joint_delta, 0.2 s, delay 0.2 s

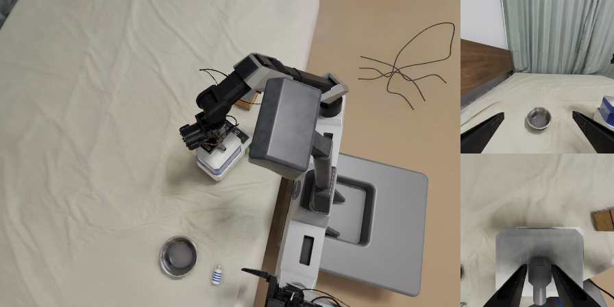R joints 44 125 -117 67 -14 69, 323 -67 199, 1 0 -100, -43 -90 0, 33. L joints 1 1 -1 -2 -1 -2, 143 332 289, 96 0 -29, 1 -100 4, 94. Camera 207 206 1051, 7 -28 -96, -97 -26 0

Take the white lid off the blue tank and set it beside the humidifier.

R500500500501500500483
